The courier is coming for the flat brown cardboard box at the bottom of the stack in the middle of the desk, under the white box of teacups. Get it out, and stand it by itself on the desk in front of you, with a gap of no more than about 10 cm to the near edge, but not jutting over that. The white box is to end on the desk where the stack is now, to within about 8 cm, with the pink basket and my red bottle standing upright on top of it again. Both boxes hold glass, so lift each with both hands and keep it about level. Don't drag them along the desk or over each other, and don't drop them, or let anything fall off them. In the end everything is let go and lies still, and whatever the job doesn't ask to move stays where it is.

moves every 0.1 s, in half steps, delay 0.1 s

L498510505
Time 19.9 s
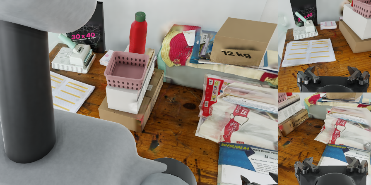C547 R589699354491561579599500511090e524677243 L400696407540560570586502450089e362653267

L493518509
L493526537501504497500
L497528559505506496500e449518564
L524504587509514490500e437526594
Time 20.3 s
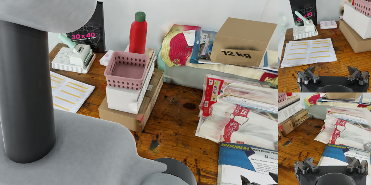C547 R589699354491561579599500511090e524677243 L400700412541558570586501448089e359656272

L548484599512522487500
L573458609516524485500
L587450604515522484500
L603442596513522484500e469526638
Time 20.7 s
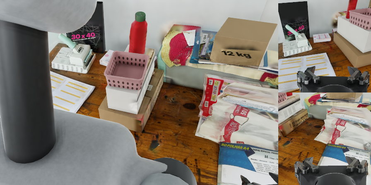C547 R589699354491561579599500511090e524677243 L411695431556547568577499436089e349663295

L606444593514522486500e474516640
L610444587513522489500
L613446583510518488500
L617444582510516488500
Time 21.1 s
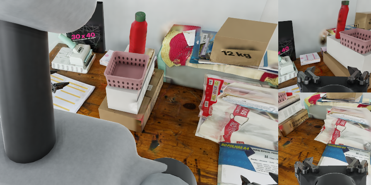C547 R589699354491561579599500511090e524677243 L433683449571535562566498425089e347668322

L620446579511516489500e537518631
L621448576509516490495e549514629
L623450575509516490495
L621456570508512493500
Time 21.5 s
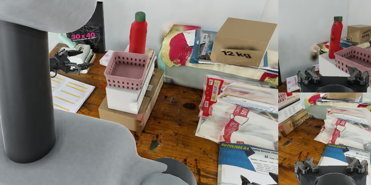C547 R589699354491561579599500511090e524677243 L457672464580525555557499418087e356672347

L617462567506510493500
L598472555502506495500
L579482545
L550494530
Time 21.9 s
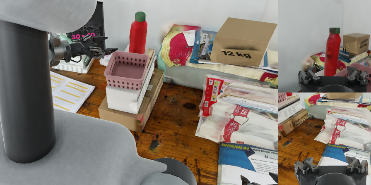C547 R589699354491561579599500511090e524677243 L479665476584520551552499415085e371675365

L533498520e515490528
L513502512e499490515
L504502505
hold
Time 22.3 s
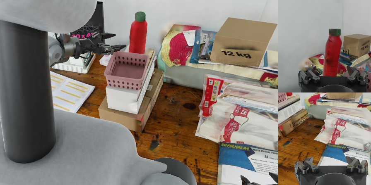C547 R589699354491561579599500511090e524677243 L485665479584520551552499415085e375674370

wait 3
L506500504
L513502506
L528506513
L543508518
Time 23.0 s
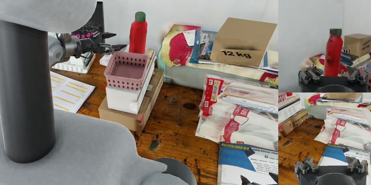C547 R589699354491561579599500511090e524677243 L486665480584520551552499415085e377674372

L557512527
L567514535e549490539
L560514535500502500487e546488536
L550514530500502500487
